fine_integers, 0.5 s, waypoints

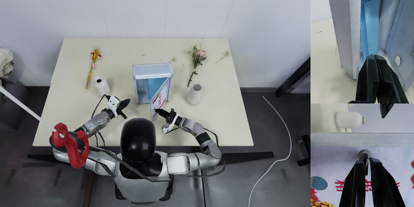R 292 -65 135, 49 87 0, 1 0 100, 4. L 323 80 183, 72 -67 -18, -67 -74 1, 0. Camera -137 -42 1019, 47 -1 -88, 0 -100 1
29174,-6525,13544,5120,19381,19414,449,32323,8027,18297,19686,-7525,16318,0

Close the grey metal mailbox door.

32952,-1476,13485,8781,16470,16296,0,32311,8026,18268,19685,-7541,16314,0
